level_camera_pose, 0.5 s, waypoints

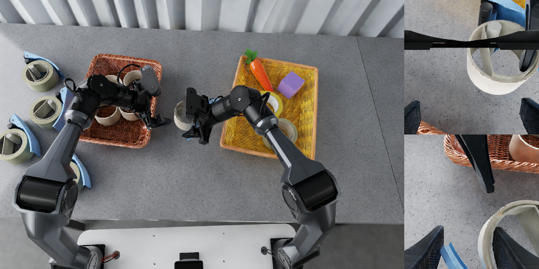R -15 748 350, -65 76 -2, 0 3 100, 44. L -92 738 410, 62 74 24, 36 0 -93, 96. Camera 868, 4 92 40, 100 -4 0
R496687338435576498500503600044 L477685353562574524536500407096

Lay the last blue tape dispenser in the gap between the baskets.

R497700336442581490486503599033 L477685353562574525536500407096
